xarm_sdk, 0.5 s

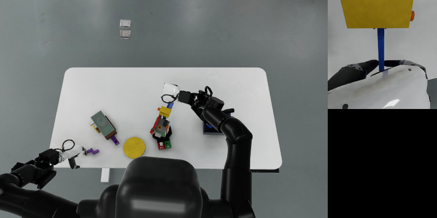R 543 -72 130, 18 -7 -98, 40 91 1, 7, tips -20 121 199, -21 156 219, -32 110 174, -53 115 167, -72 125 156. L 257 387 27, -38 -32 -87, 91 -28 -29, 63, tips 29 103 190, 30 197 197, 39 126 149, 60 131 142, 82 135 135. Camera 15 -40 1221, 40 1 -92, -2 -100 -2
right.set_servo_cartesian([543.4, -71.9, 129.9, 179.6, 11.4, 156.1])
right.set_gripper_position(62)
right.move_thumb(-19.7, 120.8, 198.6)
right.move_index(-20.6, 156.0, 218.9)
right.move_middle(-31.6, 109.7, 174.1)
right.move_ring(-52.9, 115.2, 167.2)
right.move_little(-72.0, 125.0, 156.4)
left.set_servo_cartesian([257.3, 387.2, 27.4, -161.5, 23.7, 80.4])
left.set_gripper_position(639)
left.move_thumb(29.2, 102.5, 189.7)
left.move_index(30.4, 197.4, 197.3)
left.move_middle(38.7, 126.3, 148.5)
left.move_ring(60.3, 130.7, 141.8)
left.move_little(81.5, 134.5, 135.4)

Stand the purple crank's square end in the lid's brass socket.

right.set_servo_cartesian([543.4, -72.0, 129.8, 179.6, 11.3, 156.1])
right.set_gripper_position(0)
right.move_thumb(-19.6, 120.1, 199.0)
right.move_index(-20.7, 155.9, 218.9)
right.move_middle(-31.6, 109.7, 174.0)
right.move_ring(-52.9, 115.2, 167.1)
left.set_servo_cartesian([274.3, 390.2, 26.6, -161.5, 23.5, 80.4])
left.set_gripper_position(689)
left.move_thumb(29.3, 103.4, 189.7)
left.move_index(30.4, 197.2, 197.4)
